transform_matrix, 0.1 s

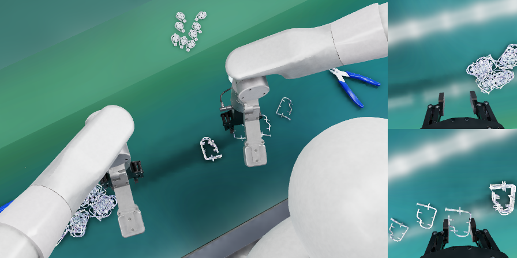R 379 -96 47, -2 -1 -100, 30 95 -1, 32. L 374 197 101, 0 0 -100, 19 98 0, 42. Camera 19 227 1221, 32 -18 -93, -49 -87 0
right matrix: -0.953 0.302 -0.020 0.379 0.302 0.953 -0.008 -0.096 0.016 -0.014 -1.000 0.047; gripper: 0.032
left matrix: -0.981 0.193 0.003 0.374 0.193 0.981 0.003 0.197 -0.003 0.003 -1.000 0.101; gripper: 0.042

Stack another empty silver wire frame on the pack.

right matrix: -0.961 0.276 -0.017 0.378 0.276 0.961 -0.001 -0.070 0.016 -0.006 -1.000 0.045; gripper: 0.029
left matrix: -0.981 0.194 0.004 0.374 0.194 0.981 0.002 0.197 -0.003 0.003 -1.000 0.101; gripper: 0.043
